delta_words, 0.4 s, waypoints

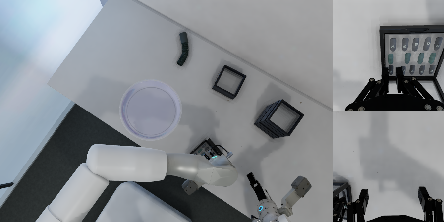R 310 1061 -109, 8 93 37, 63 24 -74, 72. L 175 1130 -30, 9 99 8, -67 0 75, 11. Camera 1158, 0 99 13, 100 0 0

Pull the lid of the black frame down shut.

R right 0 tipaway 0 L left 21 up 37 near 12 tipnear 1 ccw 24 tipleft 2 open 1
